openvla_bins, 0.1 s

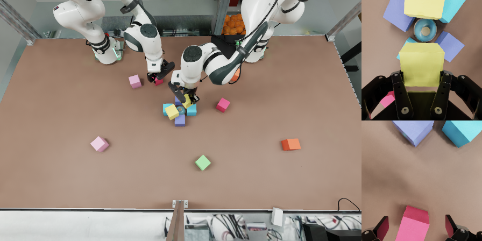R -134 -268 972, 0 31 95, -69 69 -22, 88. L 47 -126 886, 1 33 94, -57 -77 28, 58. Camera 935, -2 -33 -94

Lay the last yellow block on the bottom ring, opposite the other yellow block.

125 122 137 128 132 140 255 126 130 134 127 128 128 49
